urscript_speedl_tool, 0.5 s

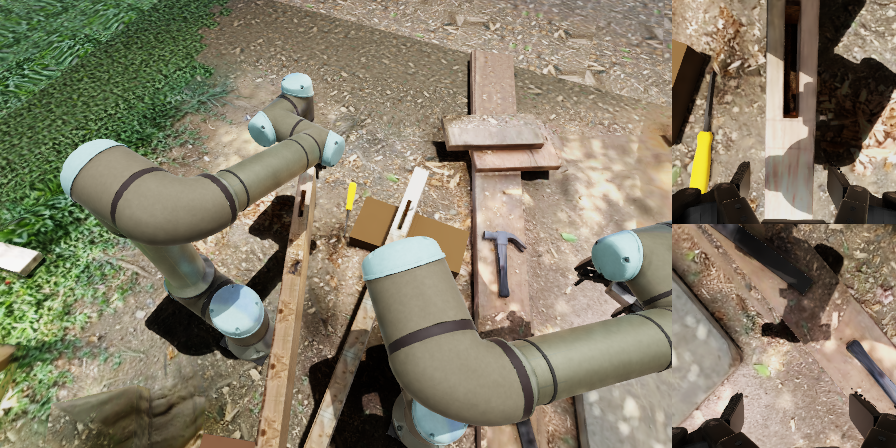R 579 806 294, 0 100 0, -65 0 76, 87. L -96 904 728, 0 100 -8, -100 0 7, 68. Camera 1074, 0 85 52, 100 0 0

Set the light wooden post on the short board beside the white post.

speedl(in_tool([0.000, 0.000, 0.000, 0.00, 0.00, 0.00]), a=5) # right
rq_move(0) # right
speedl(in_tool([-0.004, 0.000, 0.044, 0.01, -0.01, 0.00]), a=5) # left
rq_move(44) # left
